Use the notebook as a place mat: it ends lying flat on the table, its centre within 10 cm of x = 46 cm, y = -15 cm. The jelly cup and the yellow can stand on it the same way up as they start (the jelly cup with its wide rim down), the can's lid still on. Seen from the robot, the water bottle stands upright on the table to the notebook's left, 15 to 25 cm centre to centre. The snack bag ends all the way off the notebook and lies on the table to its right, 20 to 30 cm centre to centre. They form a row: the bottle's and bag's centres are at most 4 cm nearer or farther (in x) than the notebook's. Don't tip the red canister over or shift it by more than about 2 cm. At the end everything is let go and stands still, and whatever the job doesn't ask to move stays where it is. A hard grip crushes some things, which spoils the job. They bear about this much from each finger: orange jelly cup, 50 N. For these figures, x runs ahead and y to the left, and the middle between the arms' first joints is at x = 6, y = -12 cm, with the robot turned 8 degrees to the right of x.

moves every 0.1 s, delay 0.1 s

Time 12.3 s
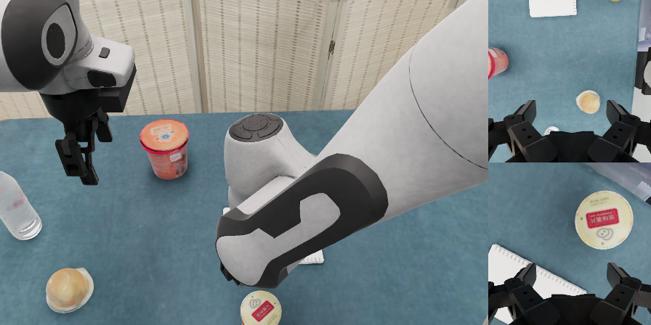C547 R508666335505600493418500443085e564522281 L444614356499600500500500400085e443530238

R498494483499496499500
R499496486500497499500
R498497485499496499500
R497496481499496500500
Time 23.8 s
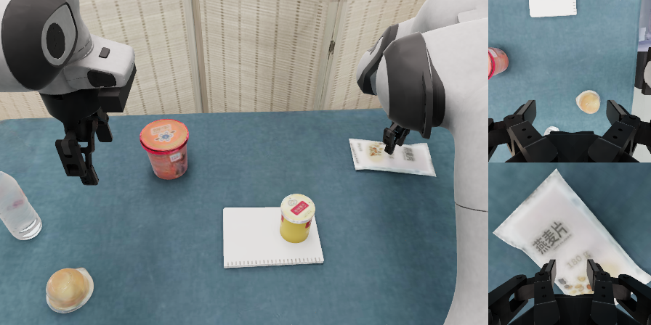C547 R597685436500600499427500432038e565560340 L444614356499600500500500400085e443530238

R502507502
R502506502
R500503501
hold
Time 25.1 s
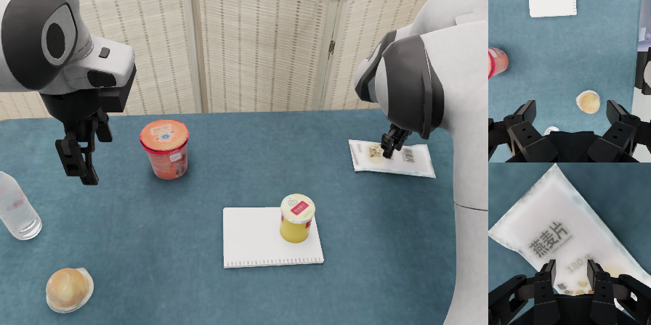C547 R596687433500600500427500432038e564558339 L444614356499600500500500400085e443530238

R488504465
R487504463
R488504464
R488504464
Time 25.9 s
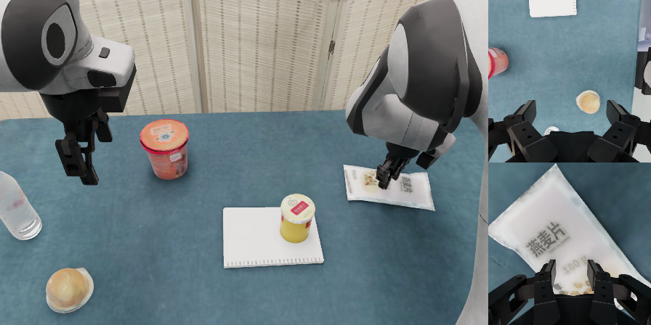C547 R588687406500600500427500432039e561544327 L444614356499600500500500400085e443530238

R488504463
R488504463
R488504463
R493504477
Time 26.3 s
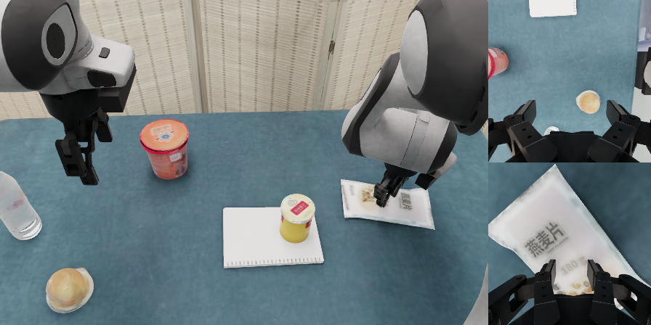C547 R584687395500600500427500431039e561539321 L444614356499600500500500400085e443530238

R493504479
R493504479
R491504474
R494504482
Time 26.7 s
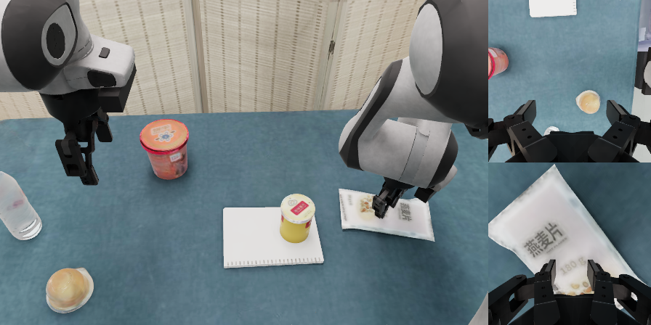C547 R581687387500600501427501431039e561536318 L444614356499600500500500400085e443530238

R497504487
R497504487
R496504484
R495504486
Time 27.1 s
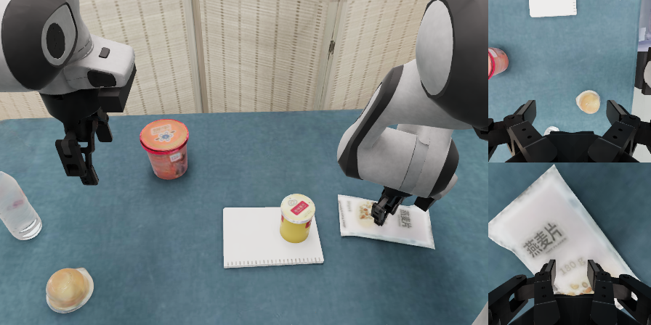C547 R580687382500600501427501431039e561535315 L444614356499600500500500400085e443530238

R496504488
R496504488
R496504487
R496504488
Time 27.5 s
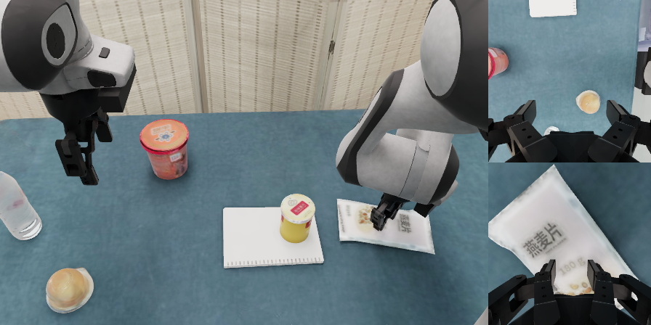C547 R579687380500600501427501431039e561534314 L444614356499600500500500400085e443530238

R497504491
R498503493
R499503494
R499503495
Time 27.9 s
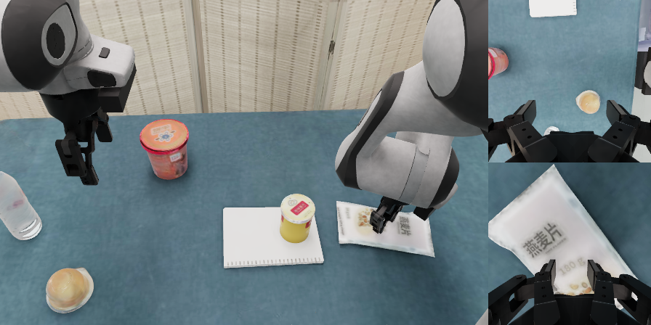C547 R579687378500600501427501431039e561532311 L444614356499600500500500400085e442530238

R499503495
R499503495
R499503495
R499503495
R499503495
R499503495
R499503495
R499503495
R499503495
R499488495 L494510497500502499500
R499473495 L488520495500503498500
R499473498 L489518496
R506474499500500500540 L491513497500502499500
R514476499499500499540 L493511497500503499500
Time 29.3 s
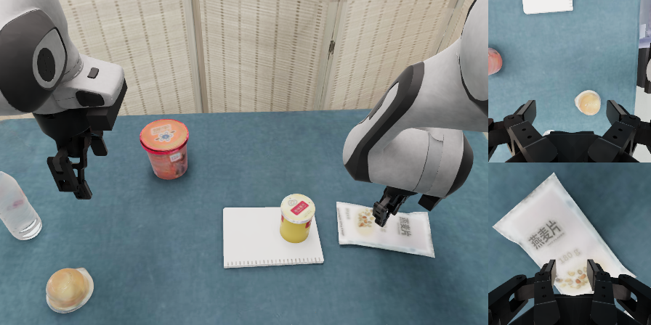C547 R579678377500600500427500431041e565528302 L440620355502600500496500400085e442530237

R514467499499500500540 L489518495500503498500
R508476499499500501535 L492513497
R513482499499500500527 L493510498500502500500
R519482501499500499518 L492511498499503499500
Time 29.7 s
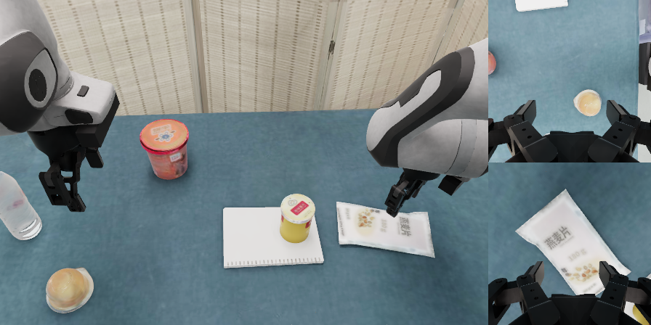C547 R583668378499600500427499431071e570525294 L437626353503600499494500400085e441530238

R525471502500501499510 L489518496499503498500
R518477500 L491514498
R515481498 L493511498501502500500
R517481500 L492512497500503499500
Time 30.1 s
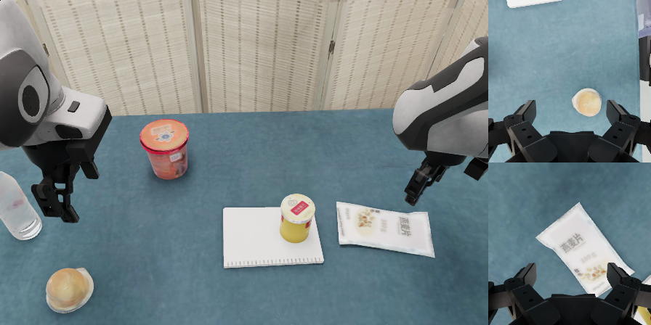C547 R591659379500600500427500432085e574523287 L434631351505600498490499400085e441529239

R525471501 L489518495500503498500
R518478499 L491513498
R506493499 L490516498500503499500
R498503500 L487521495499504498500
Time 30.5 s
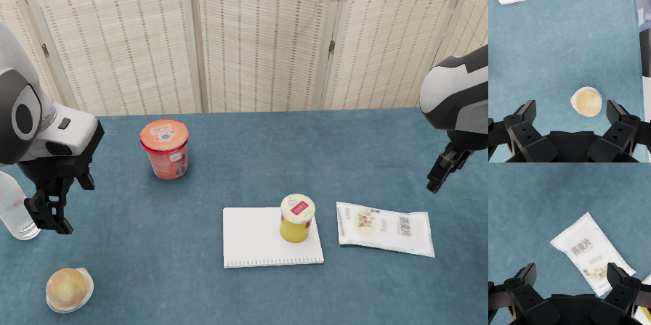C547 R598650379500600500427500432085e577523282 L431637349507600498485499401085e440528242

L482529493499504497500
L482528493500505498500
L484526494500505498500
L484527494500504498500
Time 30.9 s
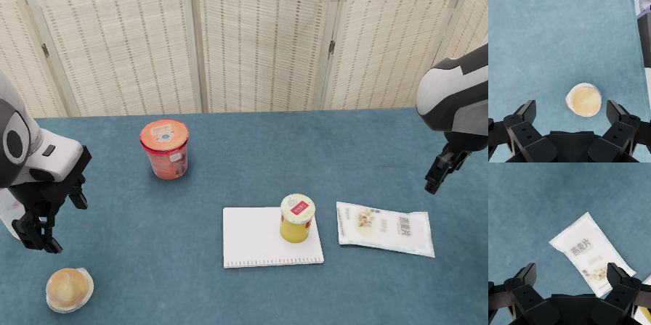C547 R598651380501600500427500432085e577523283 L424649346511599496479499402085e438526249

L483528494500504498500
L483527494500505498500
L483527494500505497500
L483527494500504497500
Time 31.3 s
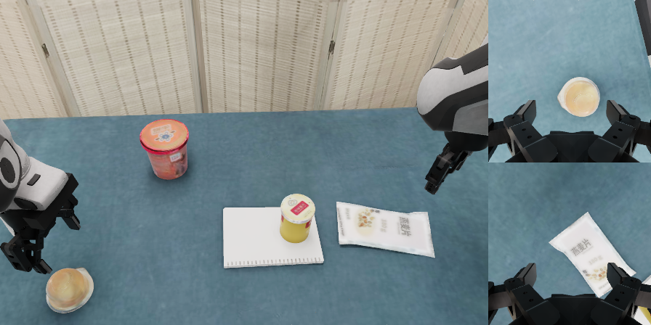C547 R598651379500600500427500432085e577523283 L417661342514599495472499404085e435523258

L491516497
L493513499500502499500
L493513499500503499500
L489518496499503498500
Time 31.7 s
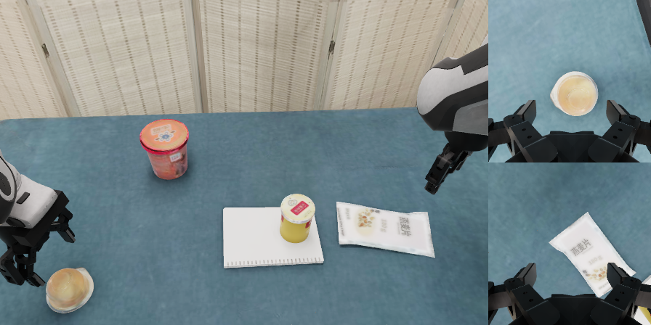C547 R598651379500600500427500432085e577523283 L413668340516598494469500405085e433522267

L494511499
L499507501
L501508500501501499500
L500511498500502499500
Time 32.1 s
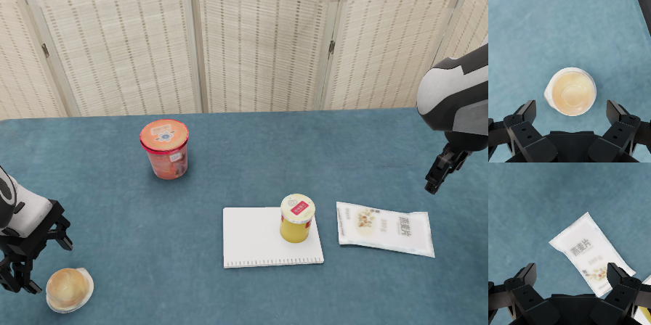C547 R598651379500600500427500432085e577523283 L412672339518598494467500406085e432522274

L499509500
L499507501
L499507500500501499500
L500508499
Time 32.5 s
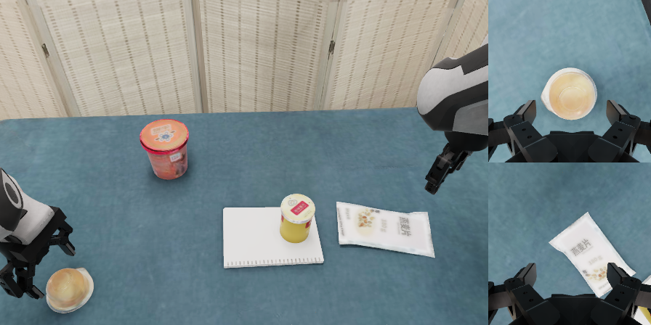C547 R598651379500600500427500432085e577523283 L412675339518598493465500406085e432523279

L500506501
L499503501
L499501501
hold
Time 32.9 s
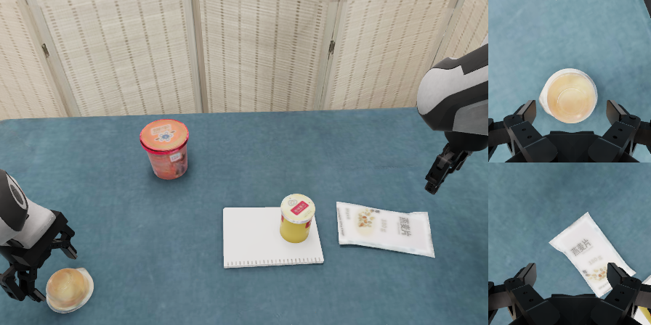C547 R598651379501600500427500432085e577523283 L412677339519598493465500406085e432523282

hold
hold
L502511500
L504523499
L505526498
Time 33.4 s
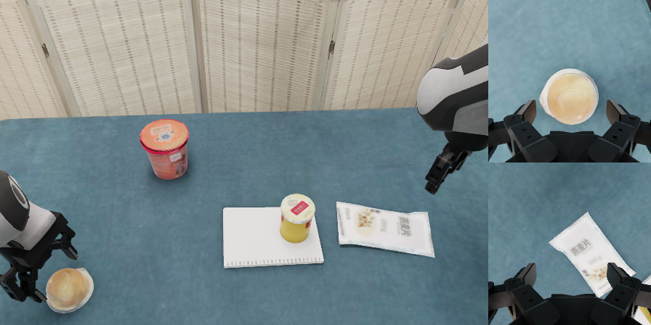C547 R598651379501600500427500432085e577523283 L413681338519598493465500406085e433524287

L504520500
L502506503501501499460
L499501501501501500460
L499498500500500500460
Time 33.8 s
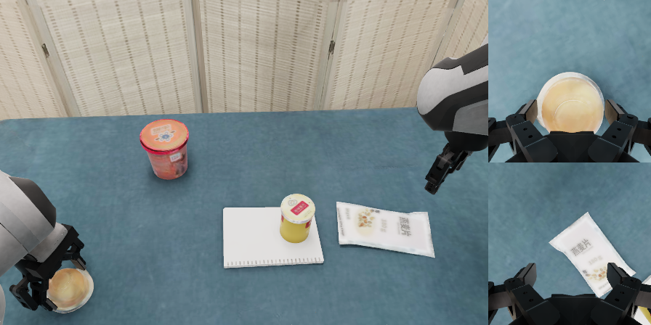C547 R598651379501600500427500432085e577523283 L414686338518598493464500407072e436526298

L500498499500500500460
L501498499500500500460
L501498499500500500460
L501494500500500500460
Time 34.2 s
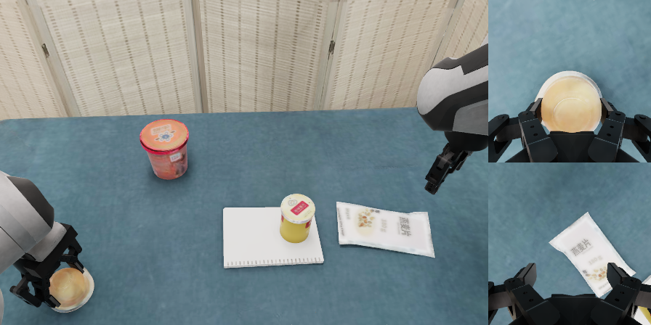C547 R598651379501600500427500432085e577523283 L414686338518598493464500407064e435525297

L500490500
L500482500
L500477499
L500483499
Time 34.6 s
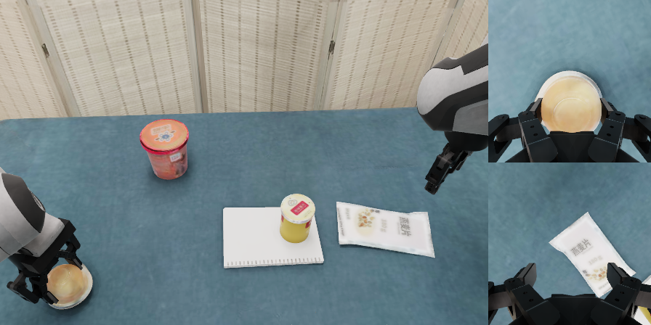C547 R598651379501600500427500432085e577523283 L414681339518598493464500407064e433524290

L500494499
L501503499
hold
hold
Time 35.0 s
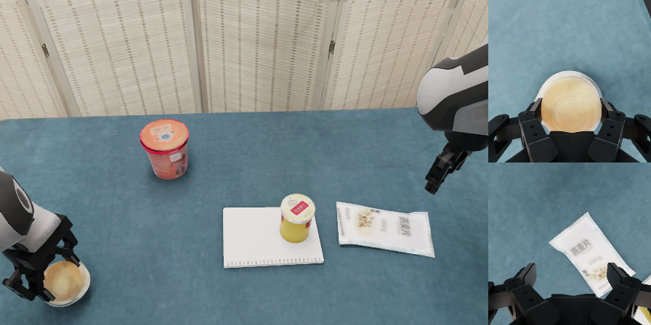C547 R598651379501600500427500432085e577523283 L414678338518598492464500407064e432523283

hold
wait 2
L512499504
L525499508
L534500511
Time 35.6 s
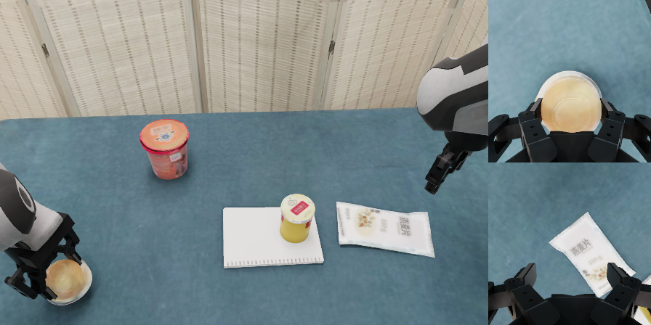C547 R598651379501600500427500432085e577523283 L418678340519598493463500407064e433523283

L532501511
L529501510
L530501510
L531501510
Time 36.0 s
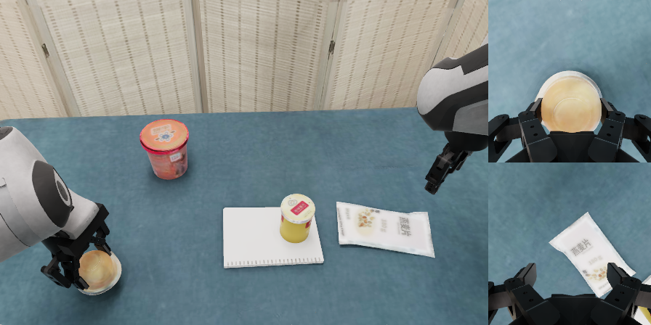C547 R598651379501600500427500432085e577523283 L430678344519598493463500407064e435523285

L530501511
L529501511
L530501511
L531501510
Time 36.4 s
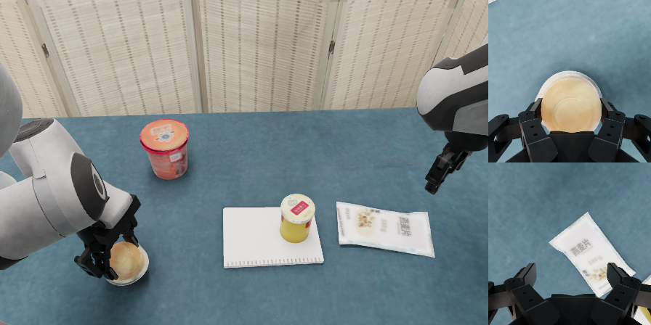C547 R598651379501600500427500432085e577523283 L444677350519598493463500407064e440523288

L530501510
L530501511
L530501511
L530501511
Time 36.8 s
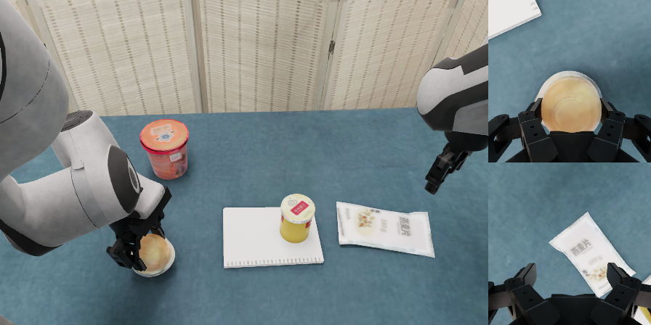C547 R598651379501600500427500432085e577523283 L457677354519598493463500407064e445524292

L530501511
L530501511
L531501510
L530501510
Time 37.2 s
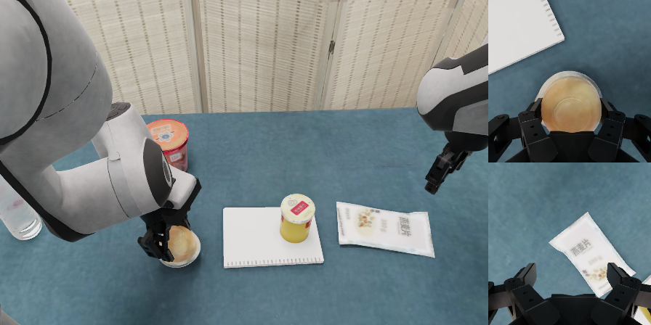C547 R598651379501600500427500432085e577523283 L468677359519598493463500407064e449525295

L530501510
L530501511
L531501510
L531501510
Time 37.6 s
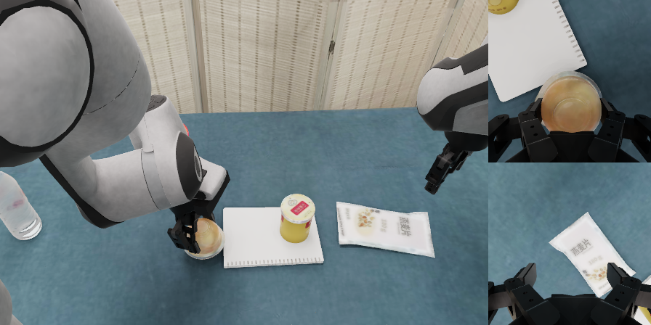C547 R598651379501600500427500432085e577523283 L483677364519598493463500407064e455527299

L530501510
L530501511
L529501510
L517502506
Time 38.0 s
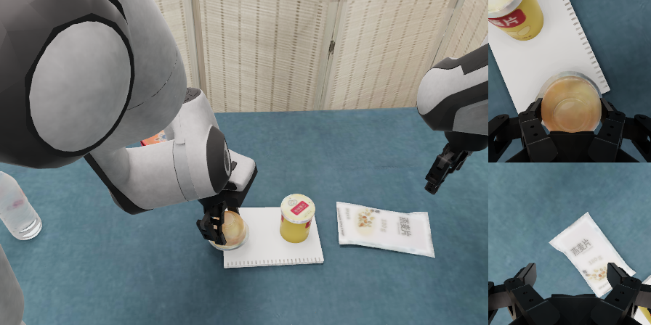C547 R598651379501600500427500432085e577523283 L495677369519598493464500407064e460529302

L514503505
L513503505
L518503506
L513503504
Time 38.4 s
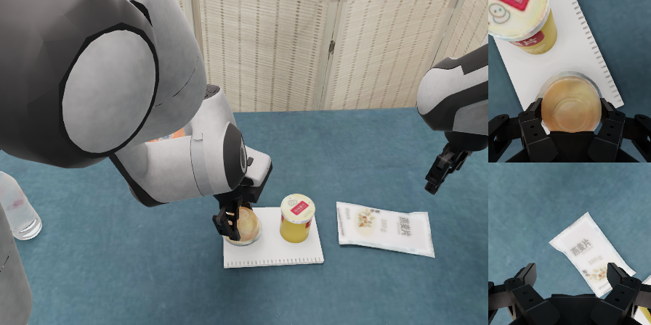C547 R598651379501600500427500432085e577523283 L502678371519598493464500407064e463531304

L505506502
L501508501
L502510501
L502509501
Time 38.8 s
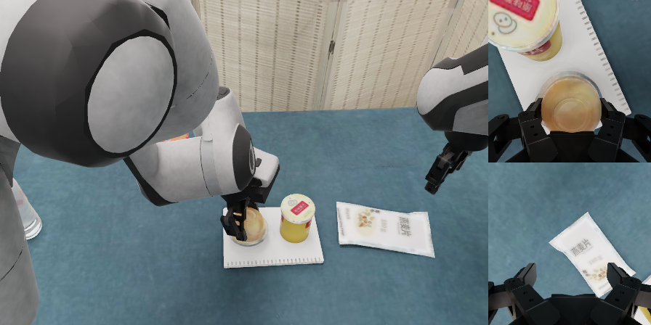C547 R598651379501600500427500432085e577523283 L503681372518598492464500407064e465532307

L502507501
L501506501
L501505501
L501504501
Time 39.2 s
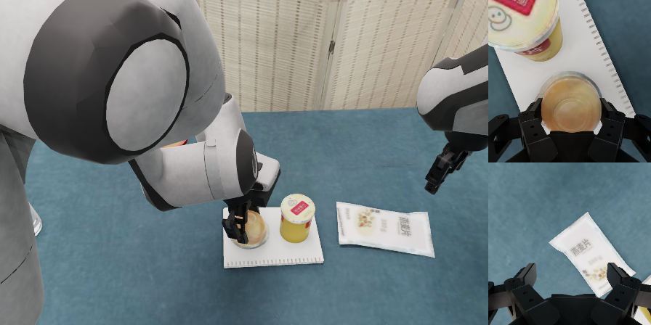C547 R598651379501600500427500432085e577523283 L504683372518598492464500407064e466533308

L500502501500500500522
L500502501500500500522
L500502500500500500522
L501501500500500500515
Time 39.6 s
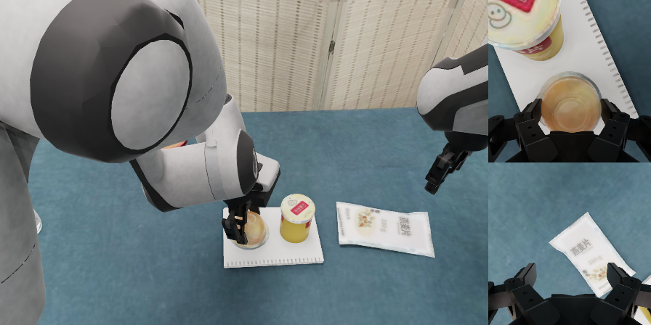C547 R598651379501600500427500432085e577523283 L504683372519598492464500407079e467534309

L500502499500500500506
hold
hold
hold
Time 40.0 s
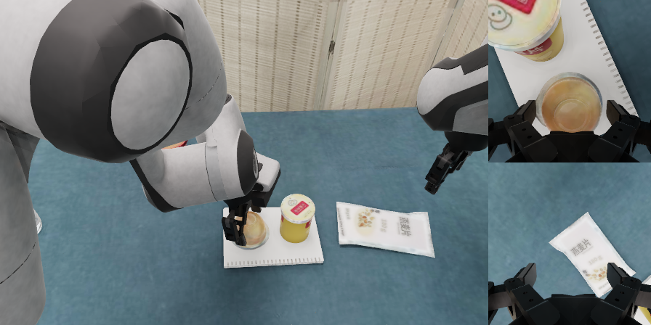C547 R598651379501600500427500432085e577523283 L504683372519598492464500407085e467534309

hold
hold
hold
hold
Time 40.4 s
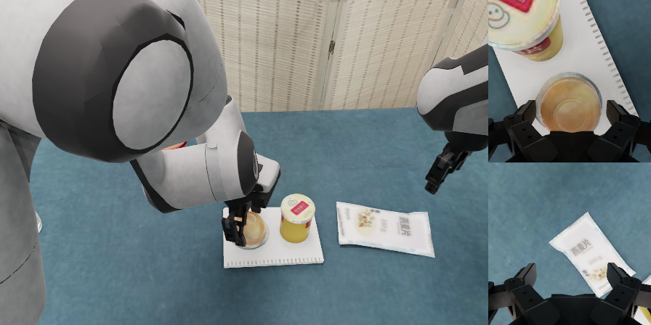C547 R598651379501600500427500432085e577523283 L504684372519598492464500407085e466533308

hold
L494487501
L489474503501500501500
L477471502
L471480500500499502500
L467490499
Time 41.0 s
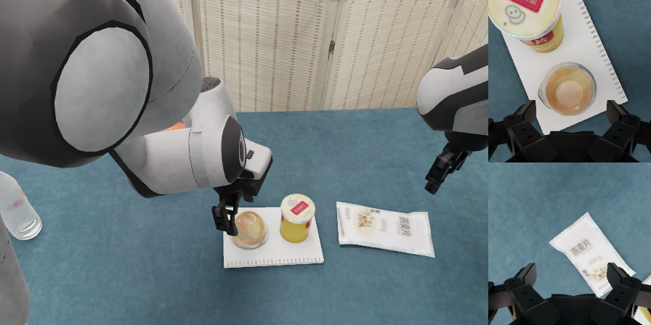C547 R598651379501600500427500432085e577523283 L497675373518598494464501407085e461529303

L469489501500500502500
L469485500500501502473
L468485500500501502473
L468486500500500502476
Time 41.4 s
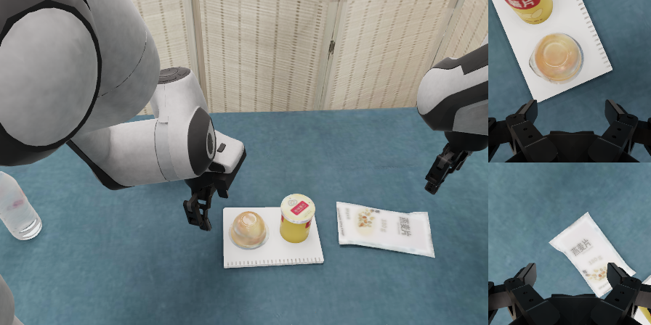C547 R598651379501600500427500432085e577523283 L484670373516599494464500407077e454526298

L469487501500500502486
L468487500500500502495
L468487500
L469486500501500501500
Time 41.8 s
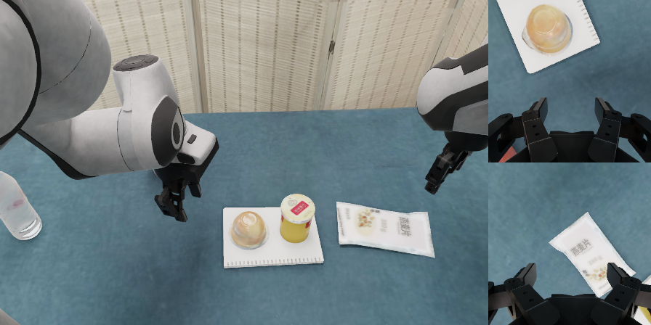C547 R598651379501600500427500432085e577523283 L469664374513599495464500407058e446524292

L469487501
L469487500500500502500
L468487500
L468486500500500502500
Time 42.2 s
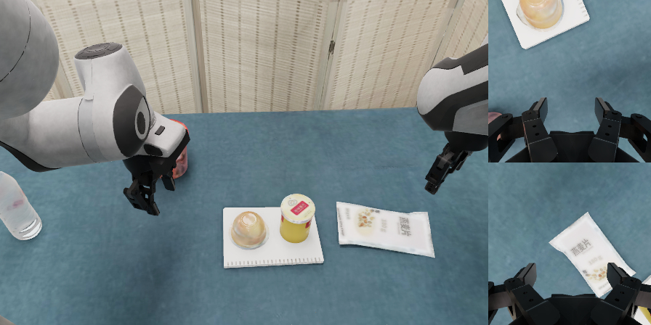C547 R598651379501600500427500432085e577523283 L457660374512599496464500407058e441523286

L469486500
L469487500500500502500
L469487501
L468487501500500502500
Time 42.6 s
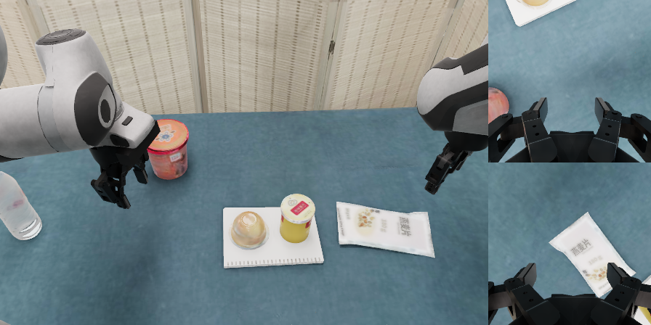C547 R598651379501600500427500432085e577523283 L443654374509599497464500407058e437522280

L468486501
L469486500500500502500
L469487500
L469487500500500502500
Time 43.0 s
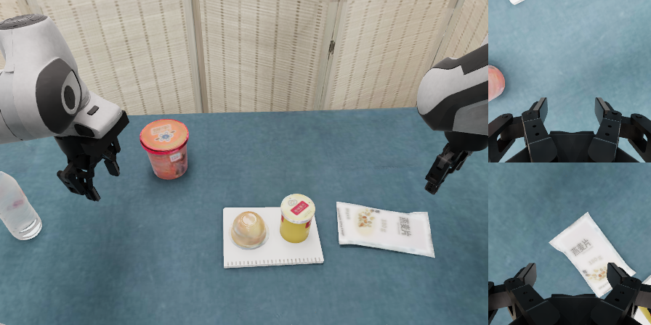C547 R598651379501600500427500432085e577523283 L431649374508600497465500407058e435522277

L468487500
L469486501501501502500
L469487501
L469487500
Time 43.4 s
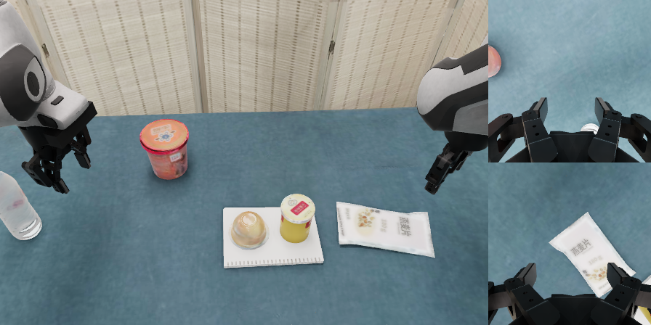C547 R598651379501600500427500432085e577523283 L416643375505600499464501407058e433522274

L468487500499500501500
L468486501500500502500
L469487501
L469488500500500502500
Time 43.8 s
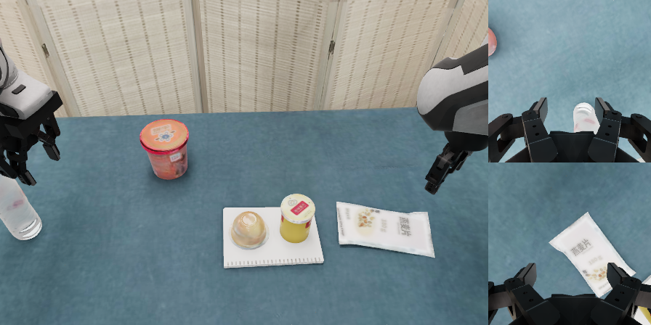C547 R598651379501600500427500432085e577523283 L403637375504600499464501407058e432522273

L468487500
L469488501
L470488501500500501500
L481493501
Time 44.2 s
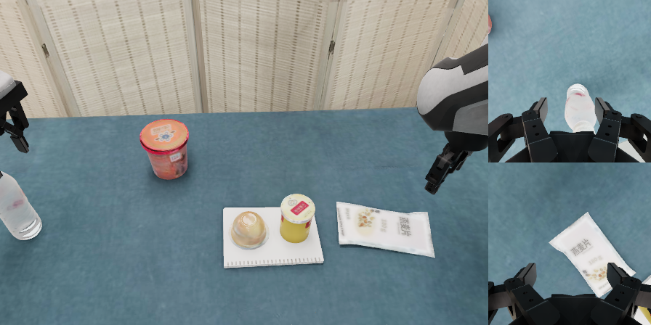C547 R598651379501600500427500432085e577523283 L389632375502600500464501407058e431522273

L486494500
L485495500499500501500
L481493501
L486494499
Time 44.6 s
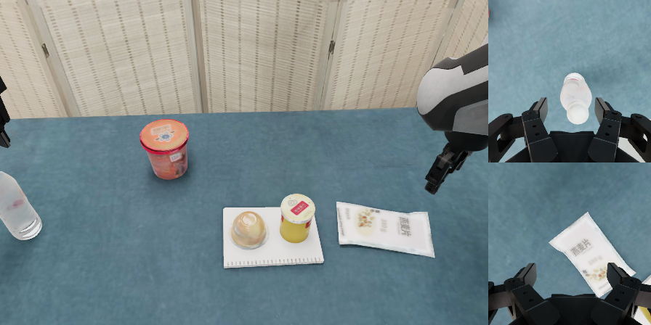C547 R598651379501600500427500432085e577523283 L383629375501600500464500407058e431522274

L492501499
L494506500500500501500
L494508500
L495506500
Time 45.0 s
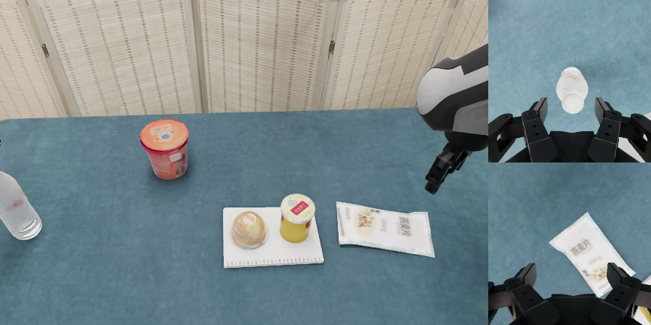C547 R598651379501600500427500432085e577523283 L380631375500600500464500407058e431523276

L494505499
L494505500
L495505500
L497502500
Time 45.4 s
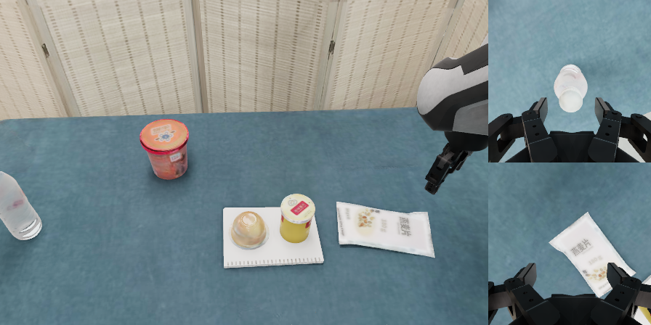C547 R598651379501600500427500432085e577523283 L378633375500600500464500407058e431523278

hold
hold
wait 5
L501509500
L503517499
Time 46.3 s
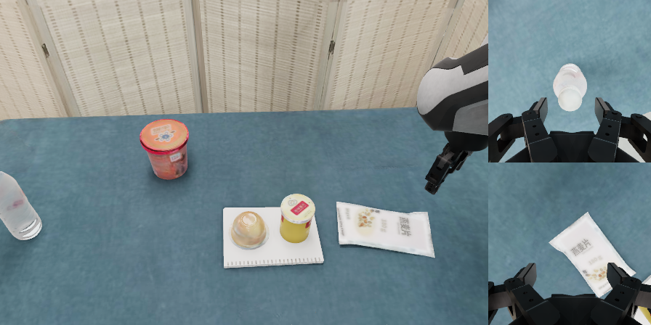C547 R598651379501600500427500432085e577523283 L378633374500600500464500407058e431523279

L502520500
L501515501
L499505501501500500460
L500501500501500500460
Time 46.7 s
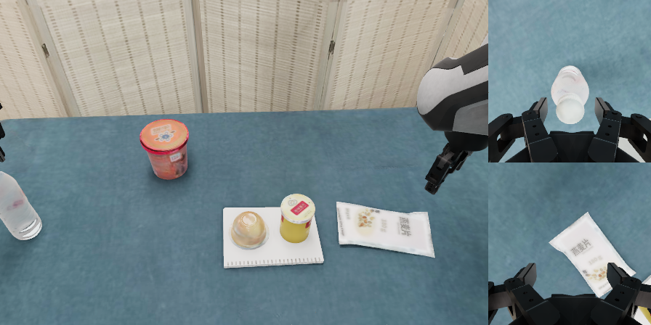C547 R598651379501600500427500432085e577523283 L379639374500600500464500407057e431523282

L500500500501500500460
L501500500500500500460
L500500500500500500464
L500500500500500500470
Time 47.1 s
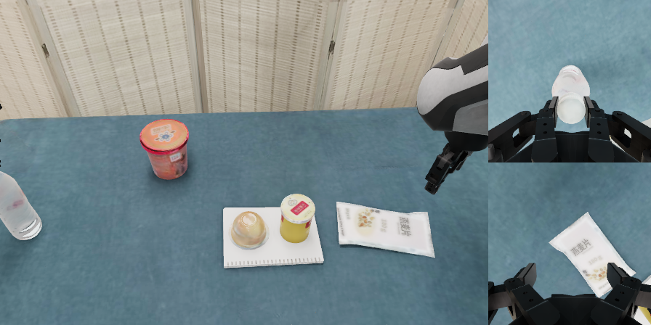C547 R598651379501600500427500432085e577523283 L379639375500600500464500407030e431523282

L500496500500500500470
L500493500500500500470
L500485500
L500479500
